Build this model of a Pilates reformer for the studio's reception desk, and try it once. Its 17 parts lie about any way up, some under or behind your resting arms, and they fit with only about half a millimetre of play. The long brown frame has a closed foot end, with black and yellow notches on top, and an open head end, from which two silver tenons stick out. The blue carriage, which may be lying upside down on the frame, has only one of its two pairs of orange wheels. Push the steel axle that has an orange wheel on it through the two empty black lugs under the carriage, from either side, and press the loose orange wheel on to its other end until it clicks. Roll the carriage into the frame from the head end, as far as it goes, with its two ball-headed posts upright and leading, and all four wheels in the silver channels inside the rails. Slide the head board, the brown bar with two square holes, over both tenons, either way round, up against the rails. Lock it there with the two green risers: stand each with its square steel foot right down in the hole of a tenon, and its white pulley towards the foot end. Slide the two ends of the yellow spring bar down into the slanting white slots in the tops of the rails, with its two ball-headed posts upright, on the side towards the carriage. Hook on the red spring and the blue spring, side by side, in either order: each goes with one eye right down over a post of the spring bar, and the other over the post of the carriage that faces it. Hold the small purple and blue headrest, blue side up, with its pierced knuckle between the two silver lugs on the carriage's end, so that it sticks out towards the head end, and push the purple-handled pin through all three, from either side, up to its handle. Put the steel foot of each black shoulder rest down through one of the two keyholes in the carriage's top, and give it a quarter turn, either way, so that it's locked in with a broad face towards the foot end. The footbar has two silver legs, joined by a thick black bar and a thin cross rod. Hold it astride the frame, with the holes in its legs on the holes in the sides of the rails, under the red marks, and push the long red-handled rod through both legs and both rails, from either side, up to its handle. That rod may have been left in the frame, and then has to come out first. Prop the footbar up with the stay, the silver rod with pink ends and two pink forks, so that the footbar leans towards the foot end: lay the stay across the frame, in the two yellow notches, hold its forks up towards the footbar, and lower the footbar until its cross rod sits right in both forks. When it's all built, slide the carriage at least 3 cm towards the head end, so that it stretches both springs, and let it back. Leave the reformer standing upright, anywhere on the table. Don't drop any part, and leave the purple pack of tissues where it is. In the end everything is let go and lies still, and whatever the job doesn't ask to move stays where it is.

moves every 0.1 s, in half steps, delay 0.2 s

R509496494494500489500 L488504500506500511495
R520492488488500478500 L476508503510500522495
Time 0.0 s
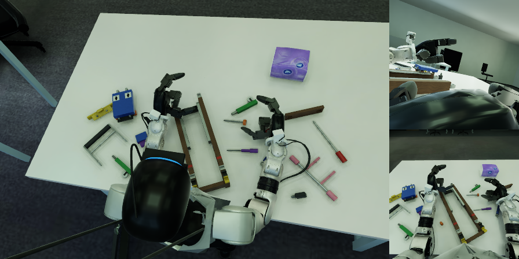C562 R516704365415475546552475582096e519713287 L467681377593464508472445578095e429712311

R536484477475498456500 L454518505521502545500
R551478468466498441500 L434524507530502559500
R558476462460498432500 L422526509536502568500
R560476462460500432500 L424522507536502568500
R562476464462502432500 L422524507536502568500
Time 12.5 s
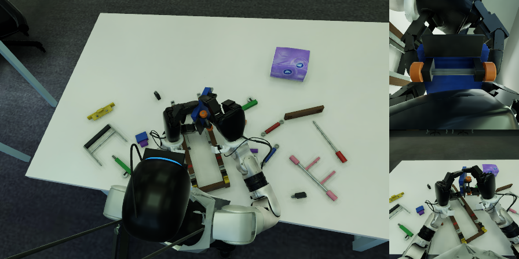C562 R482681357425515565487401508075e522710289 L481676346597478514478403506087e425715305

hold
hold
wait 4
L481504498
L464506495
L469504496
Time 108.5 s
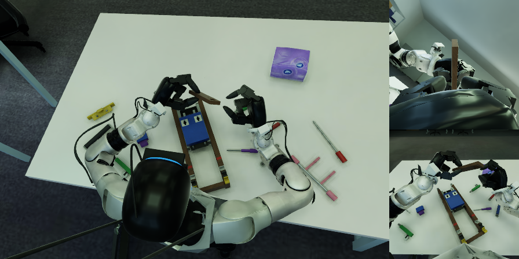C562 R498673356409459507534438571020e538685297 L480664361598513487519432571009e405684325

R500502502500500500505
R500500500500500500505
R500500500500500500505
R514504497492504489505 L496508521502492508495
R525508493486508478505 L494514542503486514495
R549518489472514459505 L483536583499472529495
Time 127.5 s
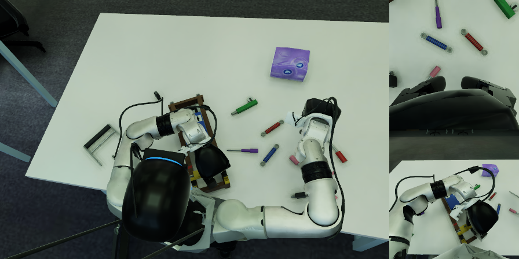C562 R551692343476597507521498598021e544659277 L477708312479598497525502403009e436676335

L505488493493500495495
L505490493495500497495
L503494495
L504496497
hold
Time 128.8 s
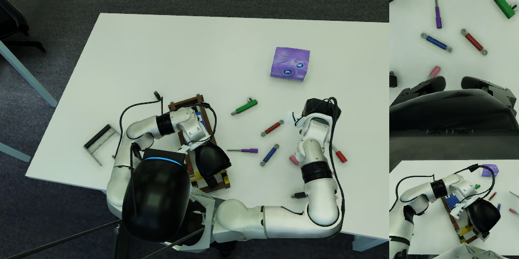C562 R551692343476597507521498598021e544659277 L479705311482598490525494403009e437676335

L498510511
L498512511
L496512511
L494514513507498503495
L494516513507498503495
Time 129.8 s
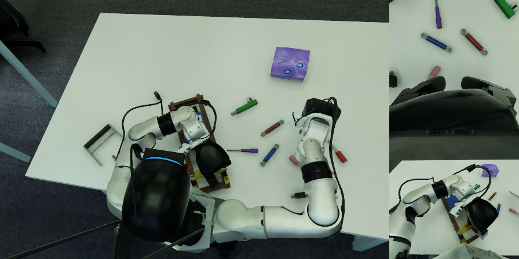C562 R551692343476597507521498598021e544659277 L479708312484598490524494403009e438678335

L492512510507504495495e492502500
L489512508508502498495
L489510506
L487510505
L486508503
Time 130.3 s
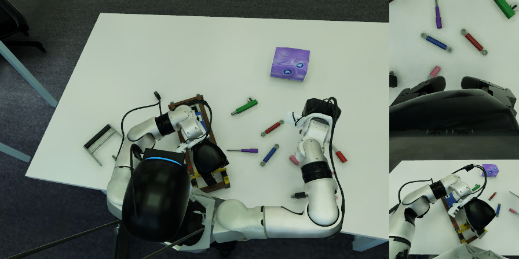C562 R551692343476597507521498598021e544659277 L478709313488599492521494402009e436679335

L491508506503498506495
L497508507500494510495
L500510508499492515495e505478503
L500512508501492514495e507478503
L498514511502494510495
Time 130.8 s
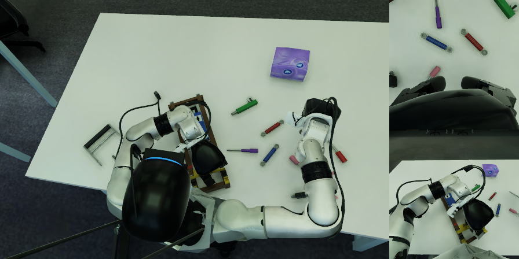C562 R551692343476597507521498598021e544659277 L477709313485598490523494403009e436679335

L496518513503496507495
L496516511503498506495
L495512507
L495508505
L495508505
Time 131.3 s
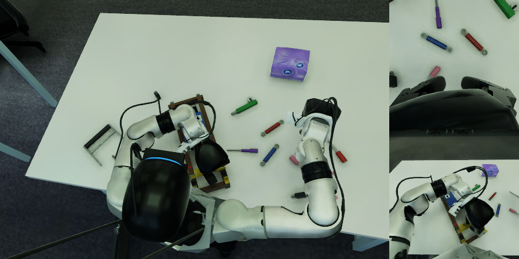C562 R551692343476597507521498598021e544659277 L478710314482598489525494403009e437677335

L495508505
L495508505
L495508505
L497506505
L498502502
hold
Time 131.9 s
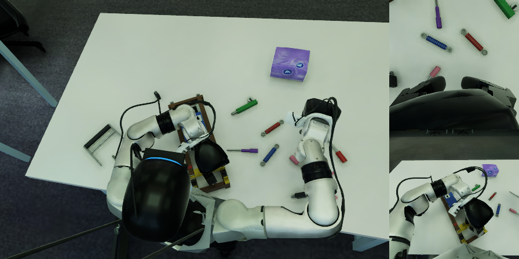C562 R551692343476597507521498598021e544659277 L477711314481598490525495403009e437677335

hold
L498500502502500500519
L498500500502500500519
L498500500502500500515
L502498498498500498510
L502498500498500498508
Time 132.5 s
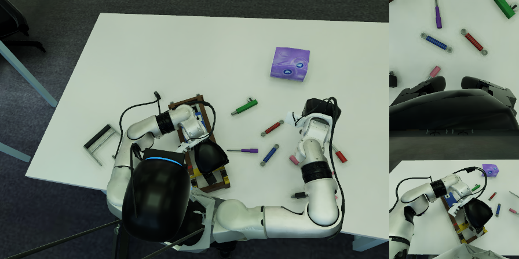C562 R551692343476597507521498598021e544659277 L477711315481598492526497403014e437677335

L502498500498500498506
L500498500500500500505
L500500500500500500505
L500500500500500500505
L502500500500500500505
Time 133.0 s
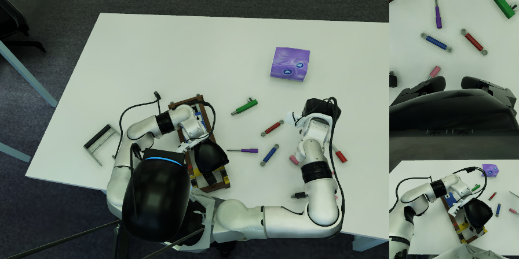C562 R551692343476597507521498598021e544659276 L477711315481598491525496403017e435676335

L500500500500500500505
L500500500500500500505
L500500500500500500505
L500500500500500500505
R492510500500486500510 L493478495500498500505
R485520497500474500510 L486456490500498500505
R470540494500450500509 L498448511498472492500
R458554494500432500507 L514458532497448484500
R449562491500420498507 L520470561498428480500
R449562491502418498506 L522476571498424480500
R449564489502416498506 L512478581499422482500
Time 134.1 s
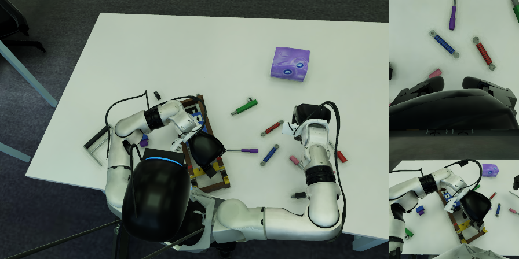C562 R545700342476597498485498599026e544661276 L478703320490599488550494413018e428671336

R449564489500416500505 L503478587499422484500
R457556488500428500505 L487478592498420488500
R467548488500440498505 L477480592496422491500
R477534488498458500505 L459482593495420493500
R482526491498470500505 L448484591493420493500
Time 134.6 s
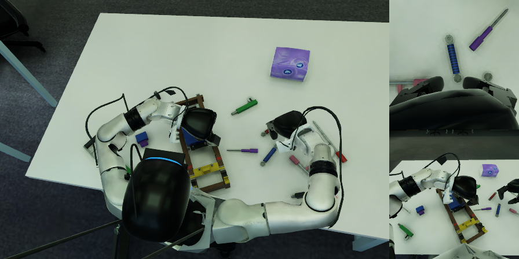C562 R535713340482598487433497575026e545666283 L480700338508599486589487457018e416672333

R493514493498486500505 L433484586493420493500
R495508495498494502505 L426484581491422496500
R497502496498500502505 L413484576491420496500
R497502496498500502505 L407486569489422498500
R497502496498500502505 L396486561489420498500
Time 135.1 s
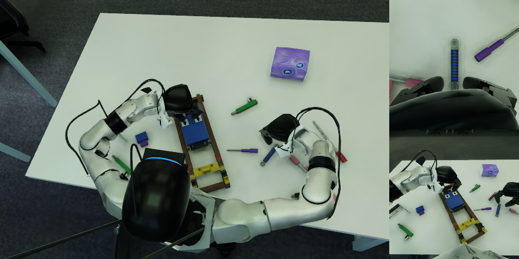C562 R533716340485598485424498565026e544668286 L470698357518598487598484510018e406671328

R497502496498500502505 L390484552489422498500
R498502498498500502505 L383484539489422496500
R498500498500500502505 L380482531489420496500
R498500500500500502505 L375478518489420496500
R498498500500502502505 L376476510489420496500
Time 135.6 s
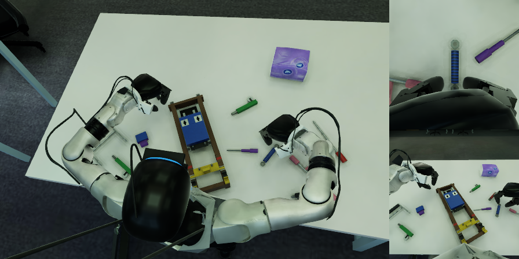C562 R533716339485597484424499565026e544668286 L444696372526596491570487570018e397668319

R500498502500502502505 L394478498491432496500e479488463
R500500500500500502505 L407478495493440495500e484490469
R500500500500500500505 L434476496497458496500
R500500500500500500505 L451476499502470498500
R498500500500500500505 L473488499502484500500
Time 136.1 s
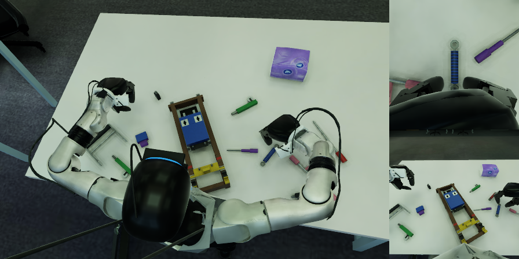C562 R533716339483597484424498565026e544668286 L422692375532595497528493596018e392664312

R500500500500500500505 L484492501502492502500
R500500500500500500505 L493494503
R500500500500500500505 L493494503
R500500500500500500505 L494494503
R500500500500500500505 L493494503
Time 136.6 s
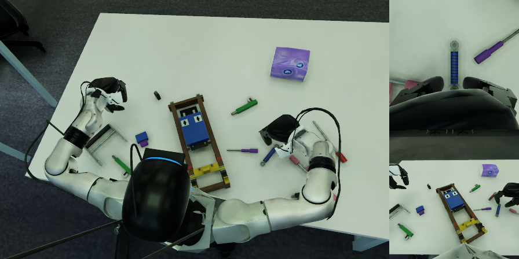C562 R532716339483597484424498565026e544668286 L420691375534594499523493597018e391663310

R500500500500500500505 L492496502
R500500500500500500505 L494498501
R500500500500500500505
R500500500500500500505
R500500500500500500505
R500500500500500500505
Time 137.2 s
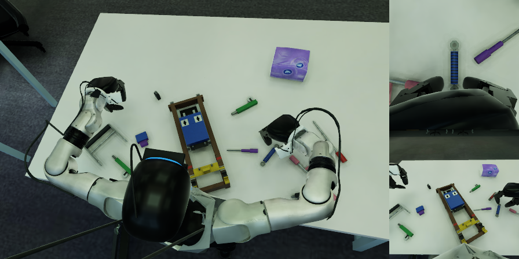C562 R532716339483597484424498565026e544668286 L419691375533595500522492597018e391663310

R500508500500500500505
R500514500500500500505
R500526498500500498505
R502530498499500496505
R499530496500500498505
R500520498502498498505
R502518498500498498490
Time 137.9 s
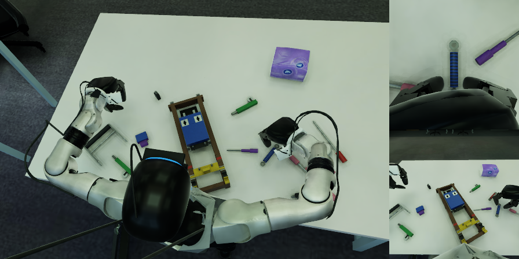C562 R532720339483597484425497566026e544670287 L419691375533595500522493597018e391663310

R500518498500498498490
R502520498500500498493
R502518498
R502516498
R502514498
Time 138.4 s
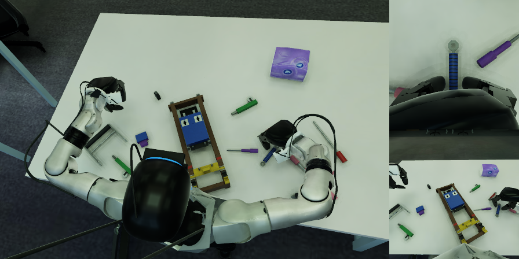C562 R532724338482597484425497566023e544671287 L419691375533595500522492597018e391663310

R502510498
R502506498
R504504497499498496480
R502504498500498498480
R502504498500498498488
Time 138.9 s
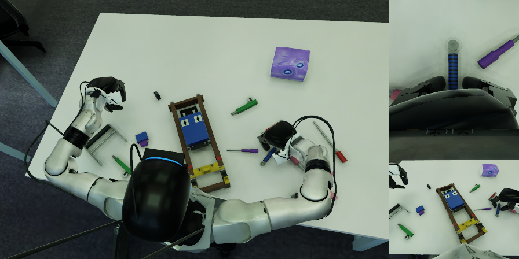C562 R531725338482597485425497566018e544672287 L419691375533595500522492597018e391663310

R502504498500500498492
R502504498500500498492
R502502498498500498492
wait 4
R500478498
R498454498500498500492
R451422499503480504492
